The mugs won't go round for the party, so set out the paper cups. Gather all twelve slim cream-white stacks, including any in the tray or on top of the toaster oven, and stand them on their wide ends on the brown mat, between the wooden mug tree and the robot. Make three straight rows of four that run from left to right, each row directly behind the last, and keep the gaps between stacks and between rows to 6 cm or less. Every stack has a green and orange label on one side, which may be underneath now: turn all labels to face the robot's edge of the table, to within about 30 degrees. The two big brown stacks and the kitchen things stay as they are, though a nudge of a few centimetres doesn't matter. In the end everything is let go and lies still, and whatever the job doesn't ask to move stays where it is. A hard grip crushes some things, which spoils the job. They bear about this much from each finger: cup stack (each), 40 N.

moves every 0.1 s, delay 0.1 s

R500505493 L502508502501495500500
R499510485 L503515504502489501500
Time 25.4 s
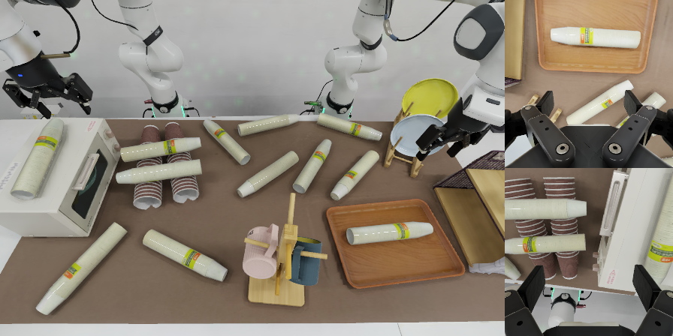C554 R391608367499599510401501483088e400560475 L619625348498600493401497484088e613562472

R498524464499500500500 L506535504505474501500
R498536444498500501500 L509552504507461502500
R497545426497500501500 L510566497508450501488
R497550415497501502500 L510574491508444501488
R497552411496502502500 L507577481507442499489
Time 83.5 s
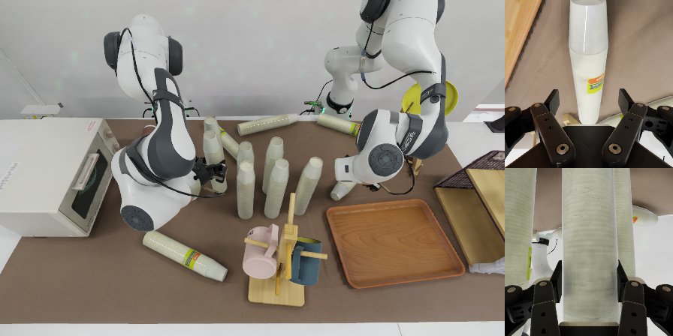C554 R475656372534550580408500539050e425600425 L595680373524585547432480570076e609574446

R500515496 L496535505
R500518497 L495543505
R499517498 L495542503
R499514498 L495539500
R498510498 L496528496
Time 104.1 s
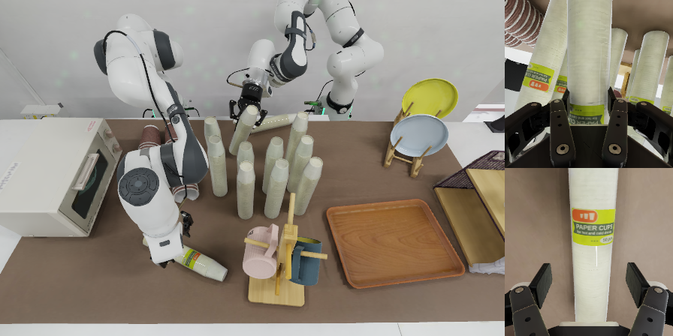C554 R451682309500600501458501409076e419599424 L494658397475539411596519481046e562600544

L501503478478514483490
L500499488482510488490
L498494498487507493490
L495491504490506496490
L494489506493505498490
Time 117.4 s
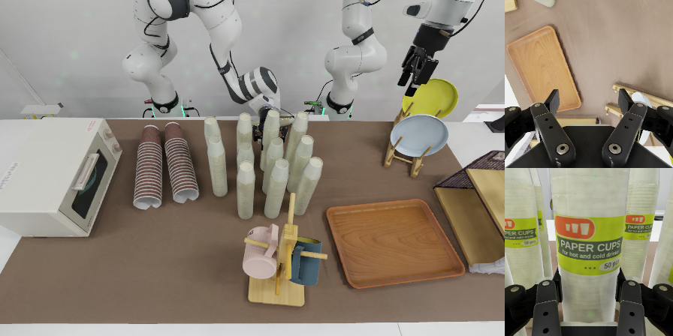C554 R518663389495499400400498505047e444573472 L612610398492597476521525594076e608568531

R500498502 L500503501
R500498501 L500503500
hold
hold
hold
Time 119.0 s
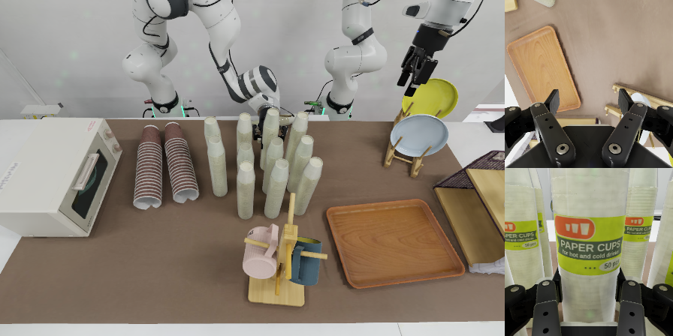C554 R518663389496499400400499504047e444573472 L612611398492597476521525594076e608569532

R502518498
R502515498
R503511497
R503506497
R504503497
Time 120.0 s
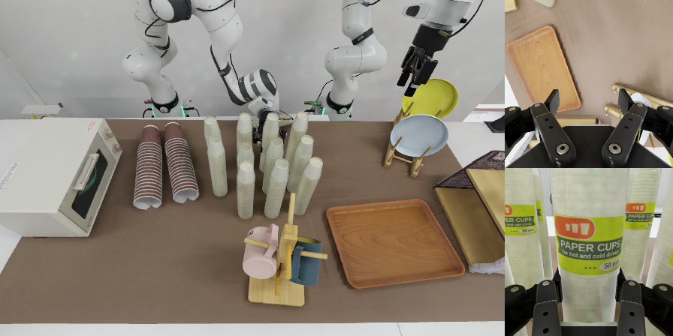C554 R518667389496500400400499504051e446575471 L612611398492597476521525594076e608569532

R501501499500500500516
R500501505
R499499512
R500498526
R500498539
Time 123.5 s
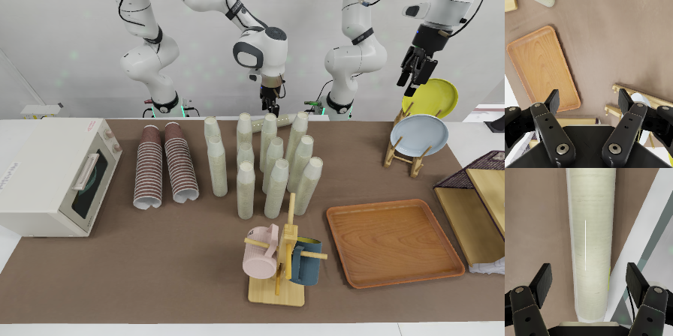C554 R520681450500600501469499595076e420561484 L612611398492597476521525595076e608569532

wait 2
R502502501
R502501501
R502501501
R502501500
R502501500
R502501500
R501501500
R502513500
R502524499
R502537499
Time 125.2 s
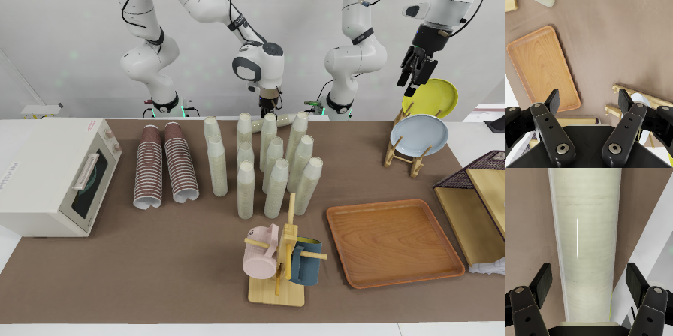C554 R520696451500600503469497595076e426563480 L612611398492597476521525595076e608569532

R501503495496500501500
R501498495496500501500
R500497496496500501500
R500496496496501501500
R500496495497501501460
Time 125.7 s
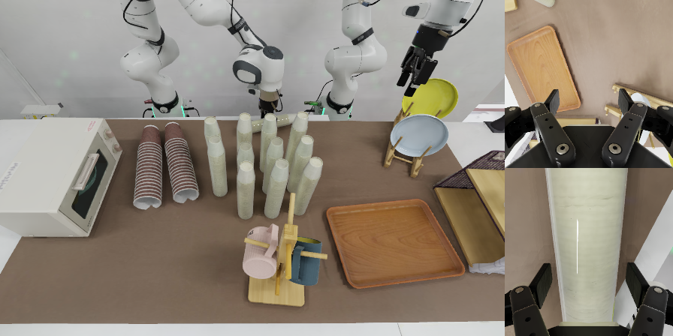C554 R520697451500600503468497595076e428564479 L612611398492597476521525595076e608569532

R500496495497501501460
R500496495497501501460
R500496495497501501460
R500491495497501501460
R500485496497501501460
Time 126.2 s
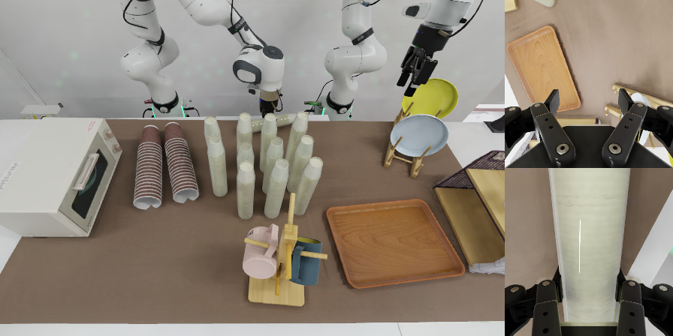C554 R521697451500600503468498595047e427564479 L612611398492597476521525595076e608569532

R495456492500501501460
R489428488502502501460
R479405478507503501490
R471393471512504499490
R462395464517504498490
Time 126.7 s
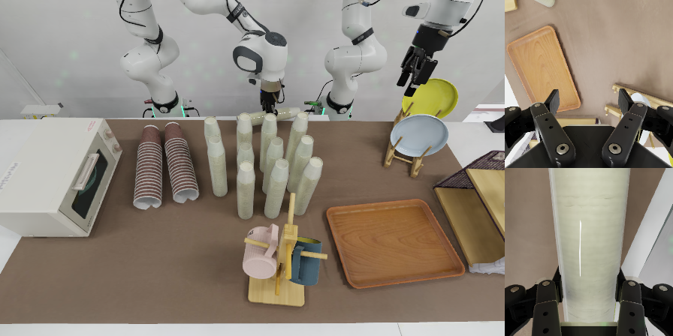C554 R518675445498600506472494596047e419561483 L612611398492597476521525595076e608569532

R459402461520505497490
R458413460522506495490
R460420459523507494490
R460426457523508493490
R459429455523509492490
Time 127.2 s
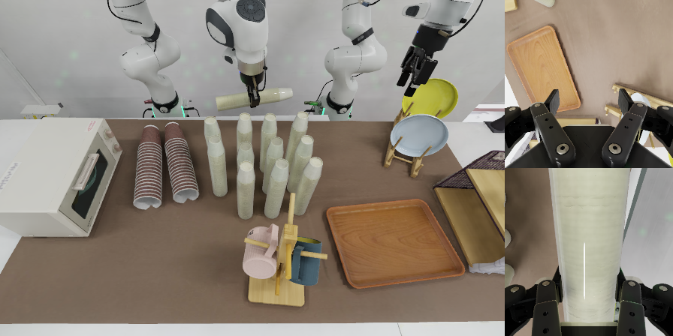C554 R499642429504595529483472594047e408559487 L612611398492597476521525595076e608569532

R458435450522510489490
R457441446521510487490
R457453438520510484490
R457463433518510481490
R460479426515509478490
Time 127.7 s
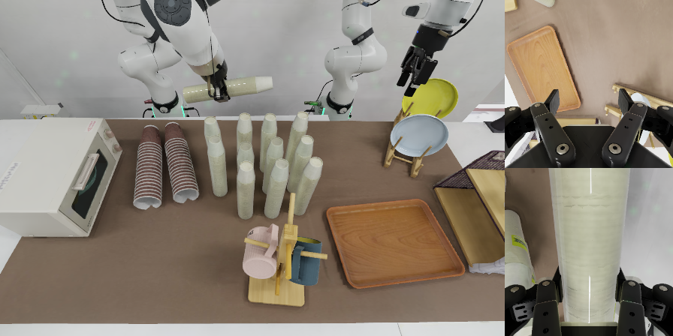C554 R479620409525584548492452588047e406560479 L612611398492597476521525595076e608569532

R461490421512507475490
R468505416508505472490
R473515412505503470490
R482527411502501468490
R489535411500499467490
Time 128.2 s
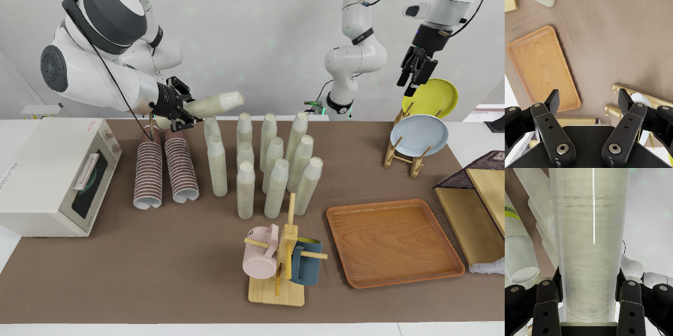C554 R463621380556566550485449585047e407566460 L612611398492597476521525595076e608569532

R501543416498497464490
R509548420496495462490
R519552432494492460490
R526554443493491459490
R533555459492490458490
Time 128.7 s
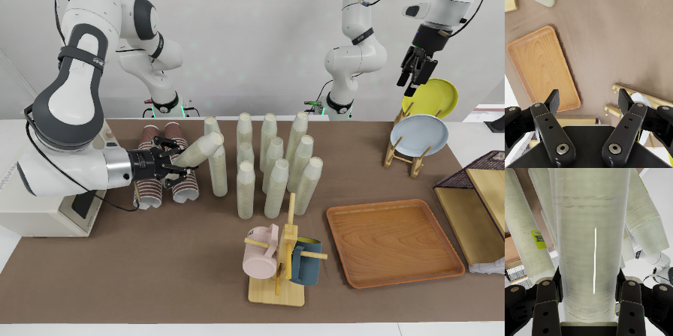C554 R465641353578539549464464586047e408584434 L612611398492597476521525595076e608569532

R537554471492489457490
R535547484493489460490
R532540492494490463490
R522525495495493471490
R514513496495495478490
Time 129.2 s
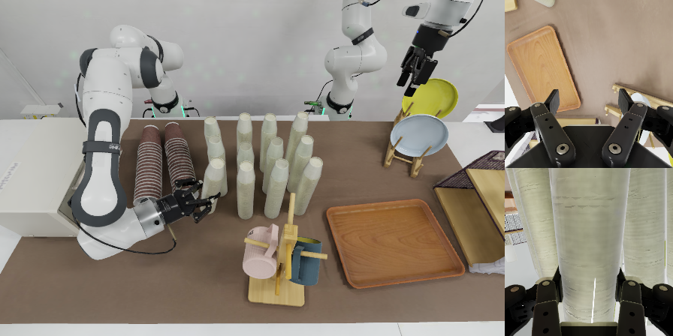C554 R477661349582511556445487582047e408607417 L612611398492597476521525595076e608569532

R505499494496498485490
R500490494497499489490
R497486493498500492490
R497487495499500492490
R498490496499501493490
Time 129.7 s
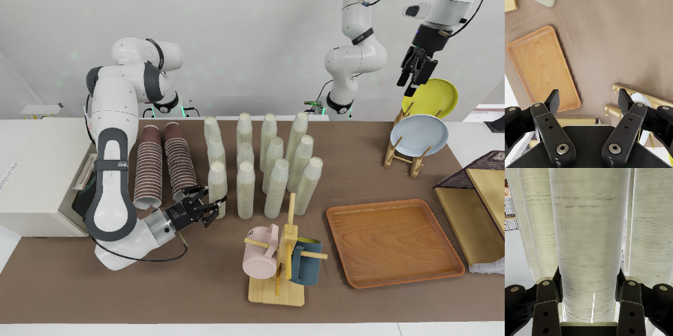C554 R480665348580505559441496580047e408617414 L612611398492597476521525595076e608569532

R498492496500501493490
R498494497500501494490
R499497498500500495490
R500499498
hold
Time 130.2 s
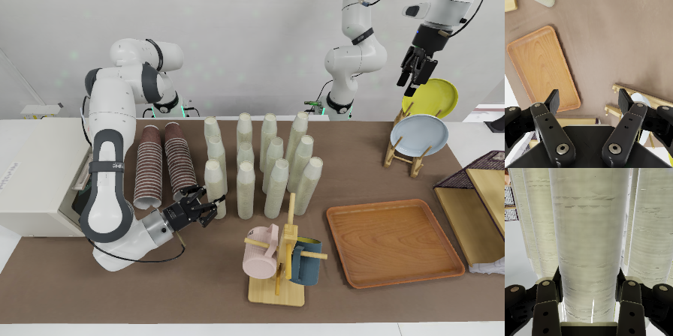C554 R479663347581500559441500581047e407618413 L612611398492597476521525595076e608569532

hold
hold
hold
hold
hold
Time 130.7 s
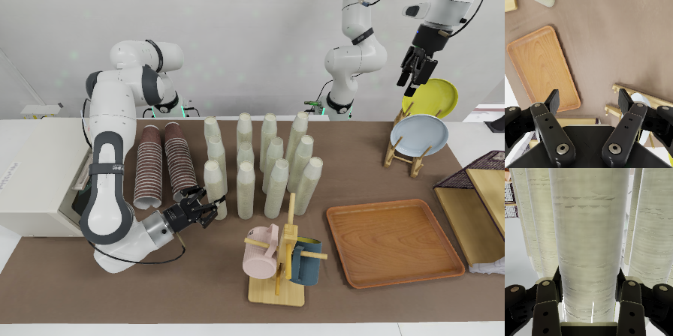C554 R480663347581499559441501581047e406620413 L612611398492597476521525595076e608569532

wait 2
R500505502
R499510502501500500490
R499513502
R499515502
R499513502
R499509501
R499506500
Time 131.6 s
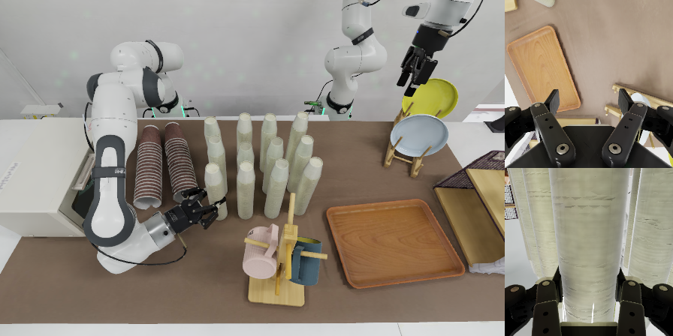C554 R480666348581498559441499581047e407622412 L612611398492597476521525595076e608569532

R499504500
R499503500
R499503500
R499503500498500500530
R499503500498500500530
R499503500499500501530
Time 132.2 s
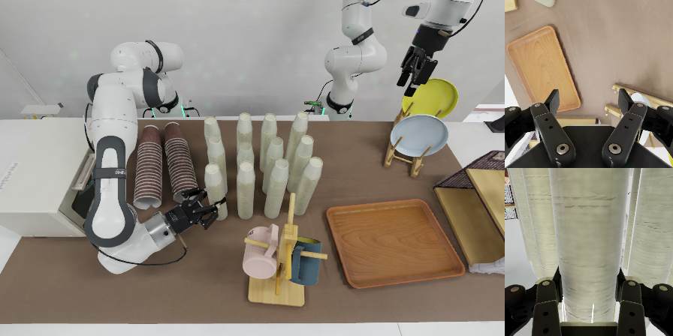C554 R480666348581498559441500581052e407622412 L612611398492597476521525595076e608569532

R499503500499500501524
R493497495500500501512
R487492491
R474479483499500502500
R463469476
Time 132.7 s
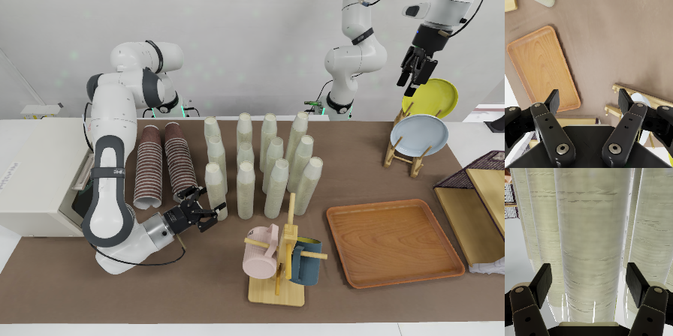C554 R478665346581499559441502581076e405622412 L612611398492597476521525595076e608569532

R454456476498501506500
R449447479496502508500
R452444489494504512500
R456442499493504515500
R462444511492504519500
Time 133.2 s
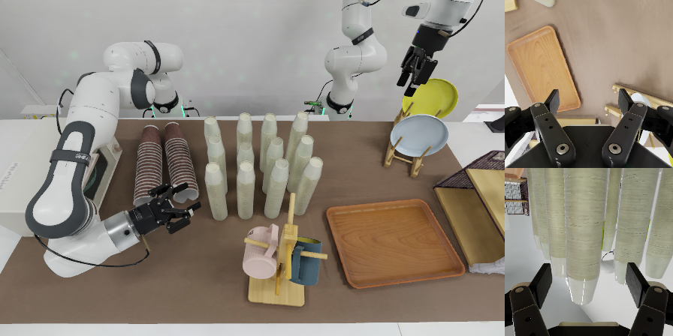C554 R460648338583510555444505583076e399617414 L612611398492597476521525595076e608569532

R466445520491504520500
R469448529491505521500
R471453534491506521500
R473459540490506521500
R474463545489505521500
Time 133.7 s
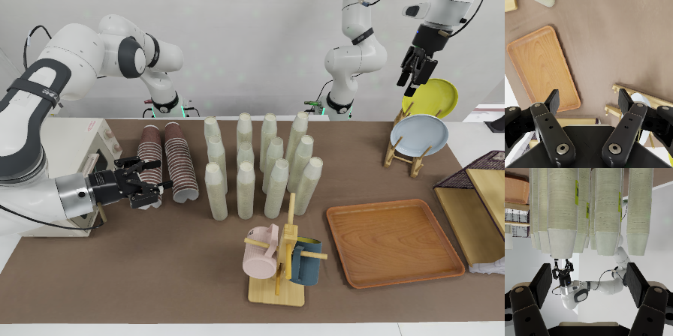C554 R447628344578538549446503584076e397594426 L612611398492597476521525595076e608569532

R473468551488504521500
R472470555487503521500
R469473559486502521500
R466475562486501522500
R462477564486500522500
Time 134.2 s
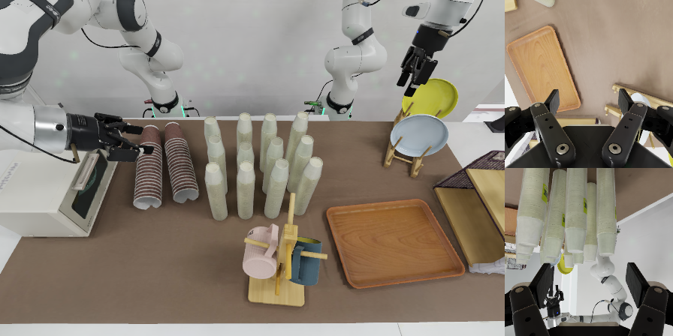C554 R436614360564566540446501584076e400572448 L612611398492597476521525595076e608569532

R459479566485499522500
R455482565484498523500
R453485565483497523500
R458489558484497522500
R464493552484496521500
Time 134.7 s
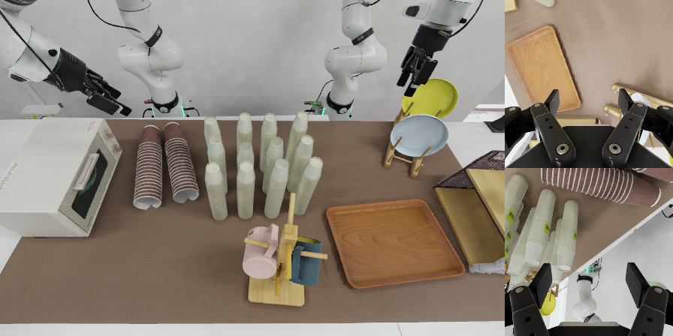C554 R418604380539588527443500582076e399561475 L612611398492597476521525595076e608569532

R476499539487497517500
R485504529490497513500
R492508518494498508500
R495510510497499505500
R496509505498500503500
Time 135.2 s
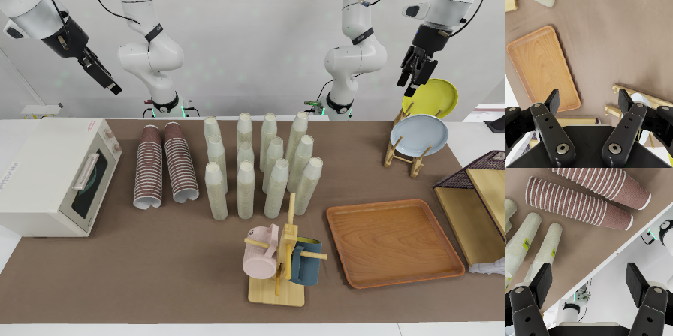C554 R413602390525595519440500580076e398559492 L612611398492597476521525595076e608569532

R497508503
R497506503
R497505503
R498504504
R499502505
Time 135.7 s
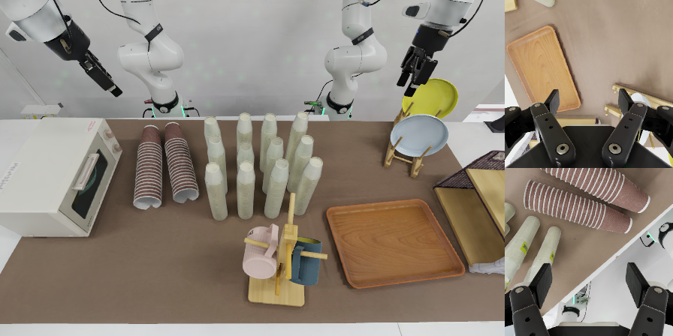C554 R412604390524595518441499580076e398559493 L612611398492597476521525595076e608569532

R499500504
R500499503
hold
hold
R500501498
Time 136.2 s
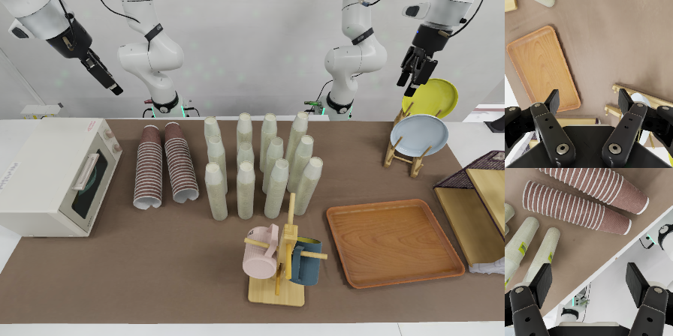C554 R412604391523596517440500580076e398559495 L612611398492597476521525595076e608569532

R500501498
R500500498
R500500498
R500500498
R500500498
R500500498
R509502497
R518504496500499500500
R544504494496492500500
R567504492493486500500
R587502491489475500500
R596500490485467500500
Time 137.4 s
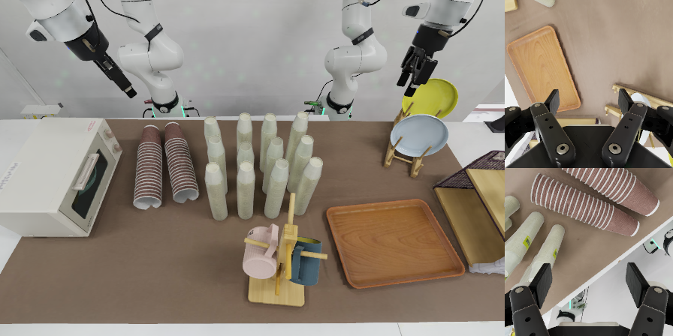C554 R427605389519597513431504572076e399559495 L612611398492597476521525595076e608569532

R597502486484458501500
R592506481484454502500
R587513474486450504500
R586517468488449506500
R584524462491449506500
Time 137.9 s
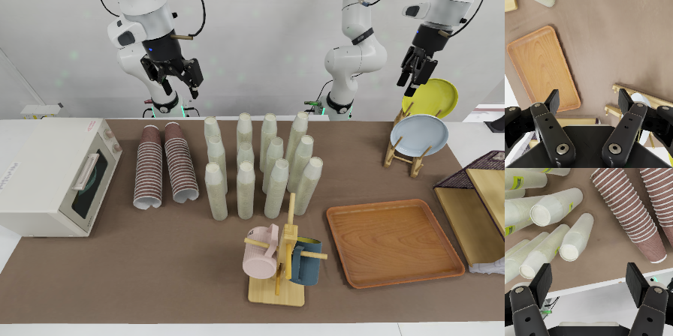C554 R463608384511599501403511520076e405559488 L612611398492597476521525595076e608569532

R584529458494450507500
R578541457497452507500
R573550457500454506500
R557561461501462505500
R543567466502469504500
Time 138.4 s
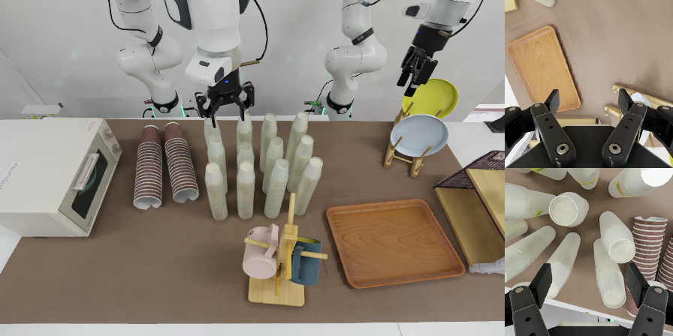C554 R491625371503600499409502460076e416563469 L612611398492597476521525595076e608569532

R527560474502478503500
R516550482501484502500
R508531489500490501500
R504517494500494500500
R501506498500497500500
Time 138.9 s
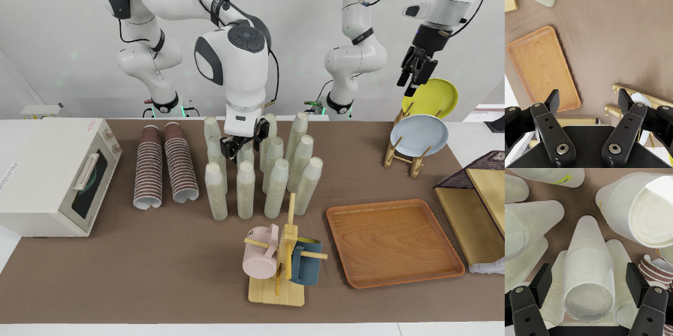C554 R498645364500600501419500442076e423569457 L612611398492597476521525595076e608569532

hold
hold
hold
R499500500500499501460
R499500500500500501460
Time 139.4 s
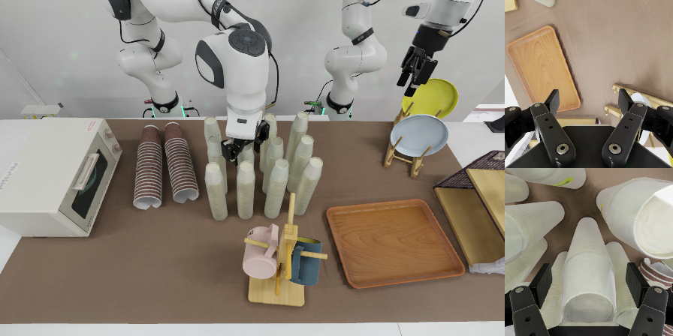C554 R498645364500600501420500441076e423570457 L612611398492597476521525595076e608569532

R500500501500500500460
R500500501500500500460
R501498501500500500460
R501496502501500500460
R501493503501499500460
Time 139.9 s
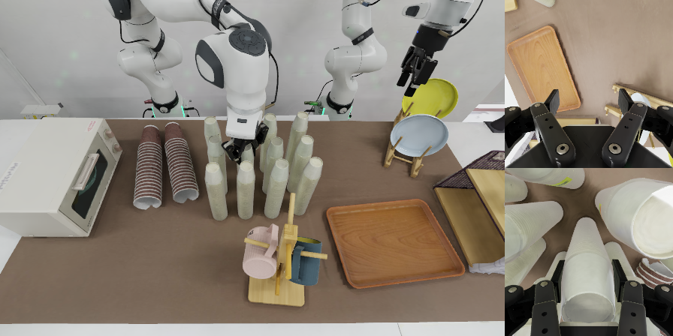C554 R498645363500600500420500440049e423570457 L612611398492597476521525595076e608569532

R500490505501497500490
R500490509501494500490
R499491513501492500490
R498492515501490500490
R496493517501490500490
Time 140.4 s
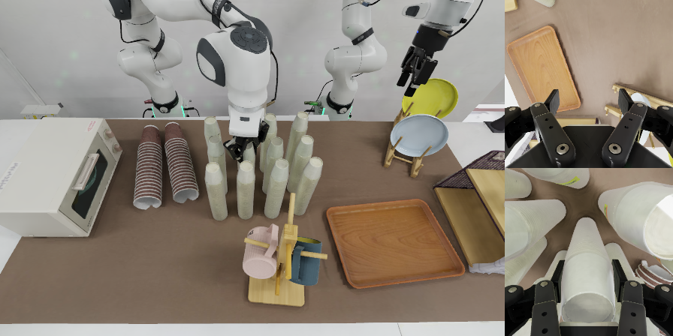C554 R499644365500600500424500434049e423569457 L612611398492597476521525595076e608569532

R495494516501492500490
R494495514501494500490
R494495511501497500490
R495496508
R496496507
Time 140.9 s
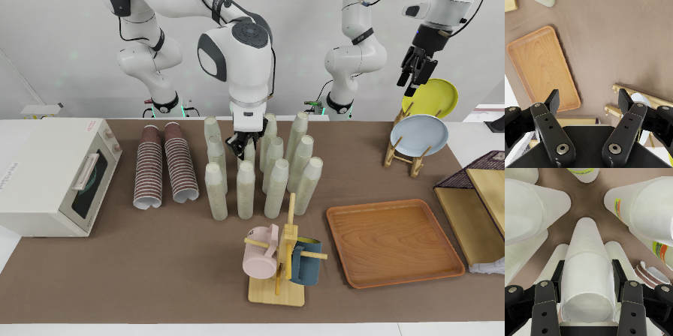C554 R499643367499600500430500429049e422568459 L612611398492597476521525595076e608569532

R496496506
R496496506
R497496505
R497496504
R498498503
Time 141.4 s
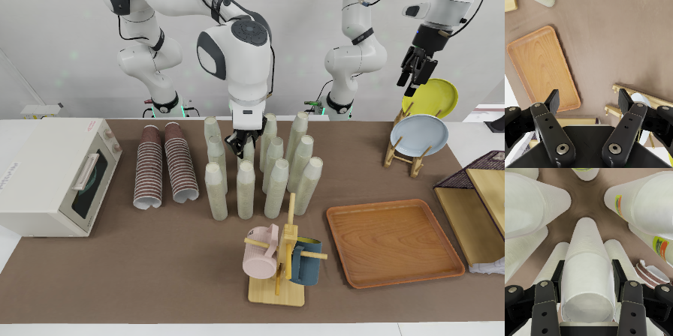C554 R498642368499600500430499429049e422568460 L612611398492597476521525595076e608569532

R499499502
hold
hold
hold
hold
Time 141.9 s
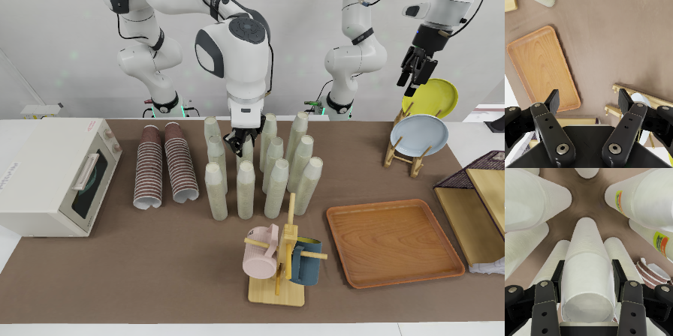C554 R497642369500600501430500429049e421567461 L612611398492597476521525595076e608569532

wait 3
R501504500
R500508500
R500509500
R500509499
R501506498
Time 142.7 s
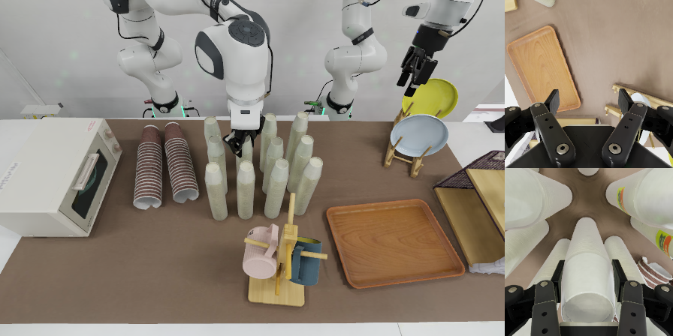C554 R497644370499600502430501429049e421567461 L612611398492597476521525595076e608569532

R502504496
R503503496
R503502496
R503502496498500499528
R502502497499500499528
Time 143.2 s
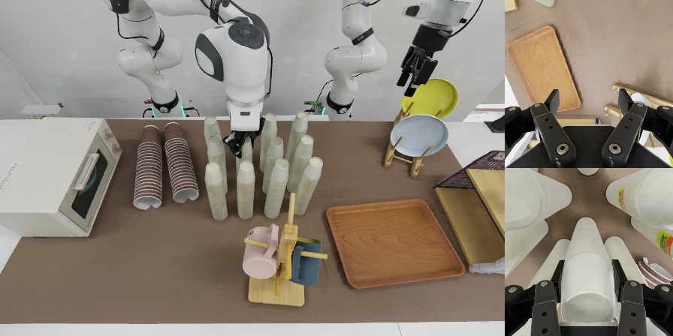C554 R497644369499600501430500429049e421567461 L612611398492597476521525595076e608569532

R501501499499500500528
R500501500500500500522
R500489500500500500510
R500478500
R499456500
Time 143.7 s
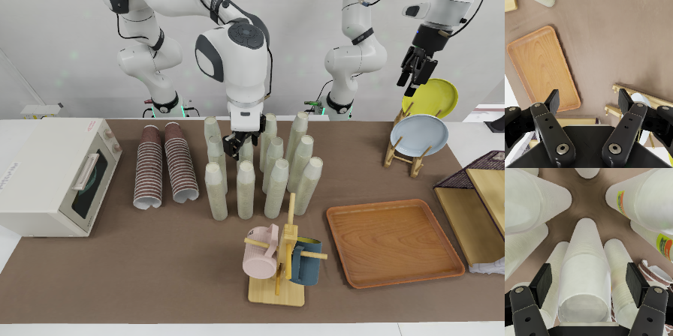C554 R498644369500600500430500429076e421567461 L612611398492597476521525595076e608569532

R497436502
R482423507
R468418512
R447428518
R432439522
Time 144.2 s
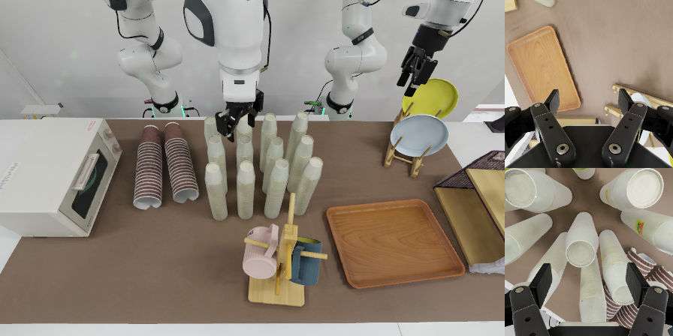C554 R491619370501600499430500429076e418565466 L612611398492597476521525595076e608569532

R420454525501500500500
R413466528
R408479531500500500500
R405486533
R404492534500500500500
